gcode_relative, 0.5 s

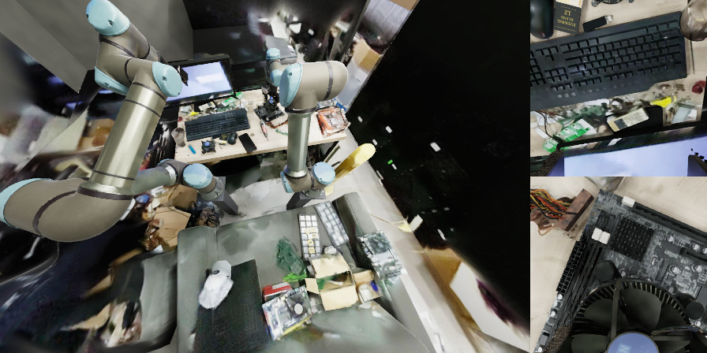R 617 -81 88, 1 -1 -100, 63 78 0, 82. L 368 376 412, 48 1 -88, -2 100 0, 87. Camera -294 -4 874, 39 -2 -92, -2 -100 1

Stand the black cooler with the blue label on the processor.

T1 G91 G1 X-0.4 Y-1.5 Z-10.0 A0.0 B0.0 C0.0 S41.8
